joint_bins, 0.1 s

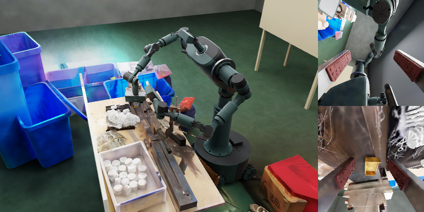R joints 29 107 113 23 -47 72 -36, 484 -183 66, -7 -33 -94, 95 -31 4, 52. L joints -8 77 -34 -70 -145 52 -36, 430 16 332, -11 -98 15, 52 7 85, 70. Camera 928 1533 1268, -29 -77 -56, -94 35 0

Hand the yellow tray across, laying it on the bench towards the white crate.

127 128 128 126 128 130 128 149 128 128 128 128 128 128 128 205
